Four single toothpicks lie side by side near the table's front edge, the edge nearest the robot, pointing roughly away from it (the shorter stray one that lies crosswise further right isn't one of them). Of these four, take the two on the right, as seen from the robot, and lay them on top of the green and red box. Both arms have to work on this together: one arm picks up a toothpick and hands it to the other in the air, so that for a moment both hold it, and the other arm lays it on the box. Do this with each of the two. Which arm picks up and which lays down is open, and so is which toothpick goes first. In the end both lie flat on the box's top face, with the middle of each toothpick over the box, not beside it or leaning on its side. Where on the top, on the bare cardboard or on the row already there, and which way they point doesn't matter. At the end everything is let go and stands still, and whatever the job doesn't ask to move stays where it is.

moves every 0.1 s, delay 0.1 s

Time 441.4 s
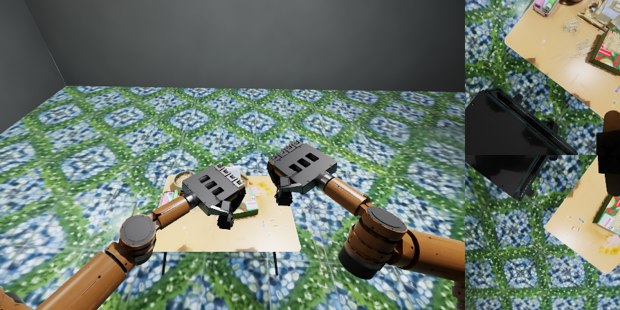C541 R541639369500600500491500400025e638627299 L500658359511599489515509598033e406630266 E500541

R500518500e501518499 L500518500e502517500
R500518500e501518500 L500518500e501518499
R500518500e501518500 L500518500e501518500
R500518500e501518500 L500518500e501518499
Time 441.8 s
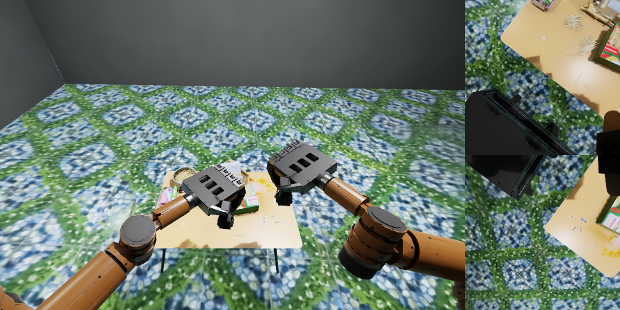C541 R544637370500600500490500400025e641624299 L503656360511599489516509598033e408628268 E500541

R500517500e501518500 L500518500e501517499
R500517499e501518499 L500517500e501517499
R500518499e501518499 L500517500e501517500
R499518500e501518500 L500518500e501518500
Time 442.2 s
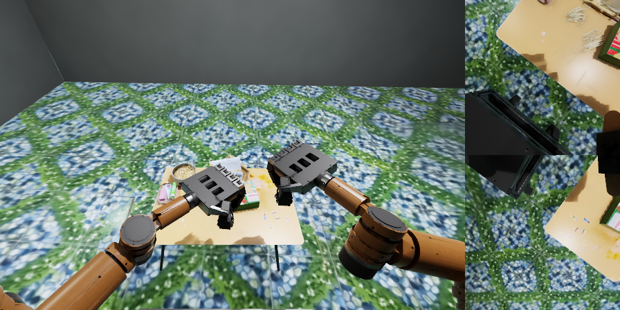C541 R543639370500600500491500400025e641627301 L503658361511599489516509598033e408630268 E500541

R499518500e501518500 L500518500e501518499
R500518500e501518499 L500518500e501518499
R500518500e501518499 L500518500e501518499
R500518500e501518499 L500518500e501518499
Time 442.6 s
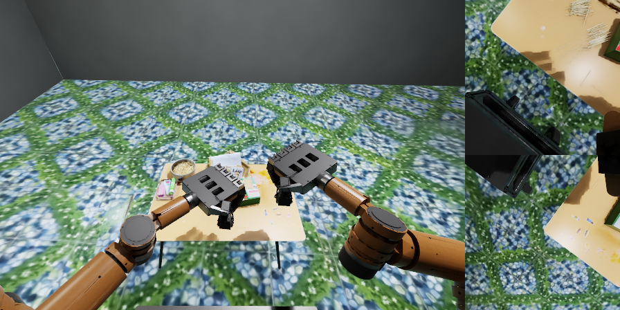C541 R540637366500600500491500400025e638625296 L500656356511599489516509598033e405628264 E500541

R500518500e501518499 L500518500e501517500
R500518500e501518500 L500517500e501517500
R500518500e501518500 L500517500e502518499
R500518500e501518500 L500518501e502518499
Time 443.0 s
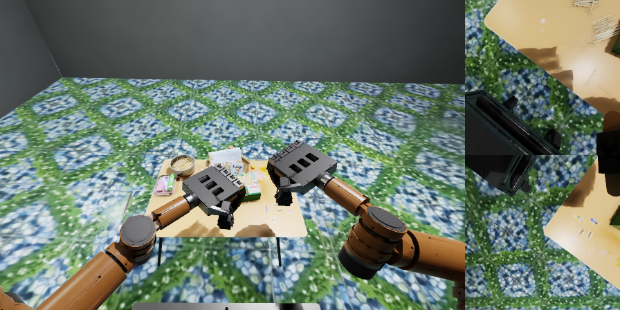C541 R547638369500600500490500401025e644626298 L507657360511599489517509598033e411629268 E500541

R500517500e501518500 L500518500e501517500
R500517500e501518499 L500518500e501518500
R500518500e501518499 L500518500e501518500
R500512500e502512500 L500512500e501512499
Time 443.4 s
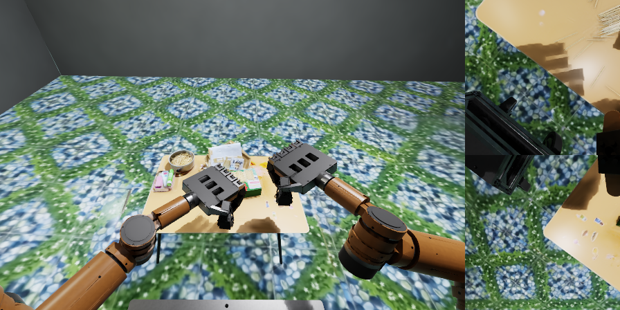C541 R537642366500600500491500400025e635629297 L496661357511599489515509598033e402633263 E500541

R500506500e501506500 L500506500e501505499
R500503500e501503500 L500502500e501503499
R500503500e501504500 L500502500e501504499
R500503500e501505501 L500503500e502505499
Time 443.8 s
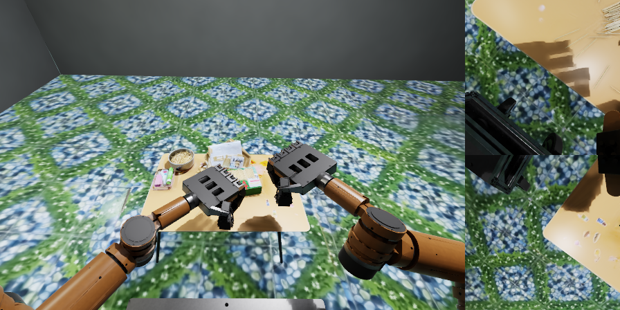C541 R543643368500600500490500400025e640631298 L503662359511599489516509598033e408634267 E500541

R500503499e501506502 L500503500e502506499
R499503499e501505500 L499504501e501505499
R500503500e501504500 L500503500e501503499
R500503500e501504500 L500503500e501504499
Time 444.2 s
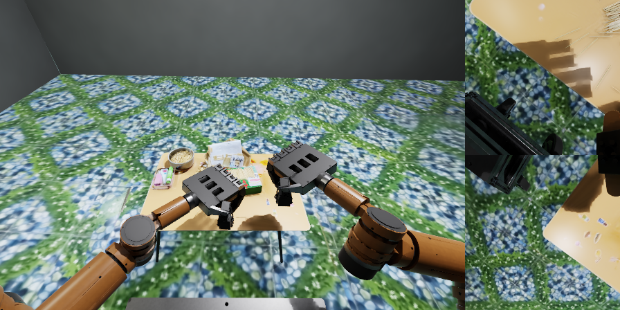C541 R543643368500600500490500400025e640630298 L503662359511599489516509598033e408634267 E500541

R500503500e501505501 L500503500e502505499
R500503500e501506502 L500503500e502506499
R500503500e501505500 L500503500e501505499
R500502500e501504500 L500503500e501503499
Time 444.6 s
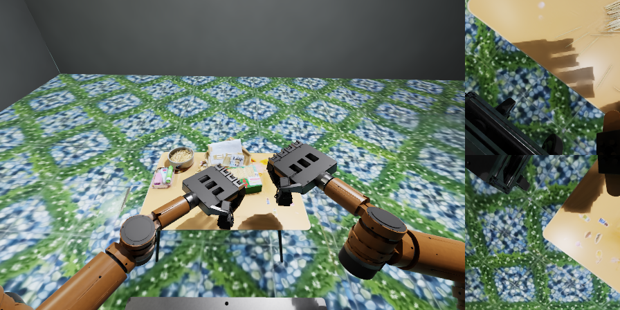C540 R543638368500600500491500400025e641625299 L502657359511599490515509598033e408629266 E500541

R500503500e501504501 L500503500e502504499
R500502500e501504501 Le502504499
Re500504501 Le502504499
Re500504502 Le502504499
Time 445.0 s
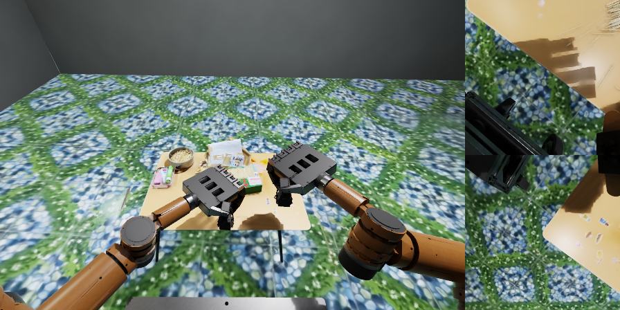C540 R543638368500600500491500400025e641626298 L502657359511599489515509598033e408629266 E500541

Re500504502 Le502504499
Re500504502 Le502504499
hold
hold
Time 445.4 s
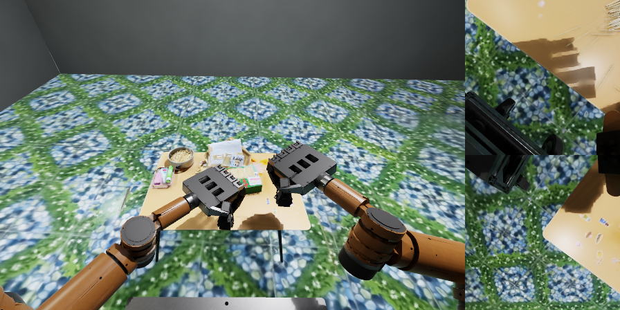C540 R543638368500600500491500400025e641626298 L502657359511599490515509598033e408629266 E500541

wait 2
L503513502
L507525504500499500500
L508529505
L509529504501499501500
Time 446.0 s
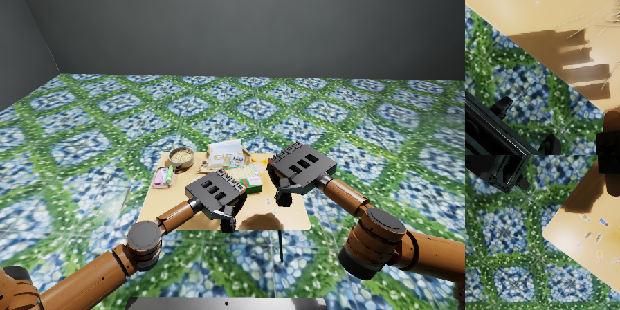C540 R543638368500600500491500400025e641626298 L505664359513599488514510599033e400630276 E500541

L503518504e490493530
L500508502
L500506501
L500505501
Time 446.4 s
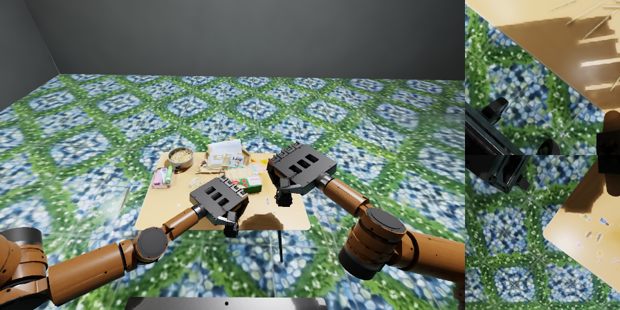C540 R543638368500600500491500400025e641626298 L506671361512599489513509599033e393629289 E500541

L500502500
hold
hold
hold
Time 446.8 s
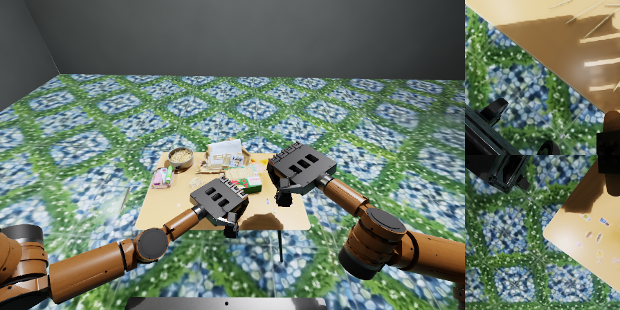C540 R543638368500600500491500400025e641626298 L506672361511599490513509599032e393628290 E500541

hold
L500501497
L500501493
L500500489
L500500486
L501501485
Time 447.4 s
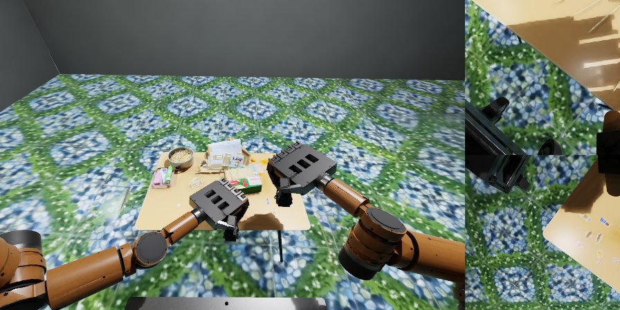C540 R543638368500600500491500400025e641626298 L506672358511599490513508599032e393629288 E500541

L501501485
L500501485
L500501485
L501501488
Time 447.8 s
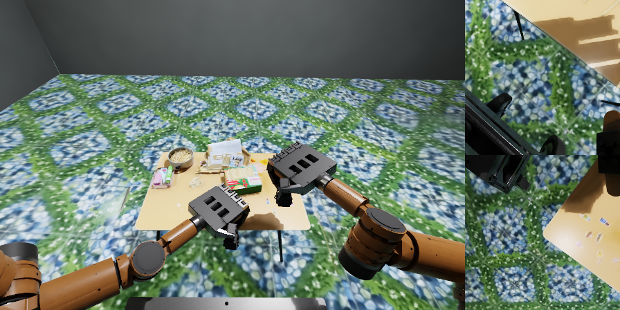C540 R543638368500600500491500400025e641626298 L506672352511599490513509599032e393631282 E500541

L501501490
L500500495
hold
L500496500
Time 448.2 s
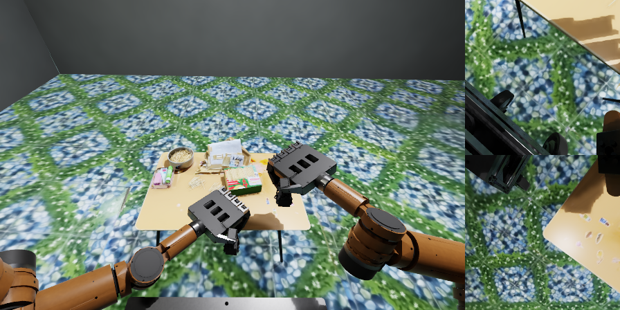C540 R543638368500600500491500400025e641626298 L507672348511599490513509599032e393632278 E500541

L500492500
L500495499
hold
Le499500505
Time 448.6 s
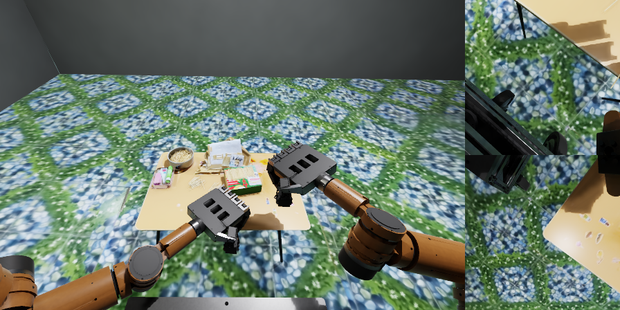C540 R543638368500600500491500400025e641626298 L506670348511599490513509599032e394632276 E500541

Le499500505
L497492504500502500500
L494485507500504500500
L488489513499506500500
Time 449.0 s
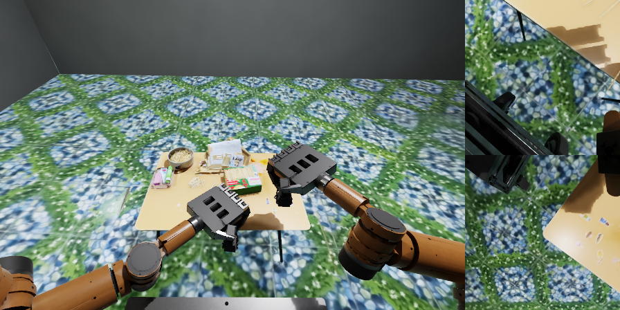C540 R543638368500600500491500400025e641626298 L506668349510599490515508598032e394632276 E500541

L484494518499508500500
L478497525499509499500e479502528
L473498531500510499500e467500546
L473499534502509500500
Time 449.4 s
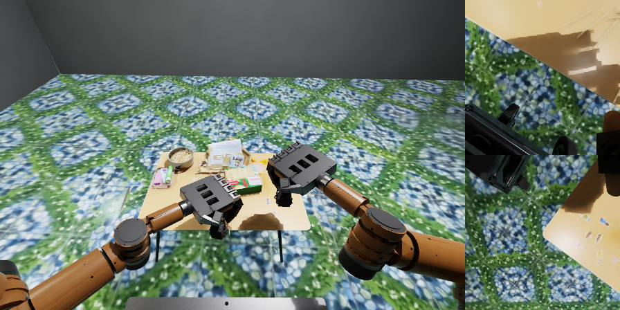C540 R543638368500600500491500400025e641626298 L498665357509599487528510595032e392633278 E500541

L476498532500507500500
L487498518500504500500
L496499507
hold
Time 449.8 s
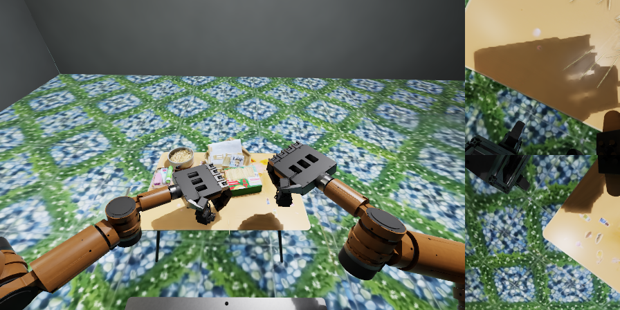C540 R543638368500600500491500400025e641626298 L490665367508599487537509593032e385631289 E500541

hold
hold
hold
hold
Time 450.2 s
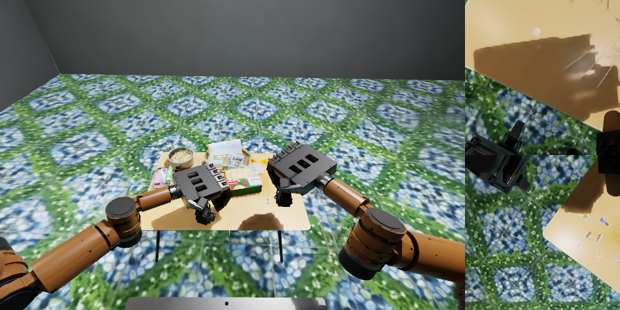C540 R543638368500600500491500400025e641626298 L490665367508599487537509593032e385631289 E500541

hold
hold
L499505500
L498511499
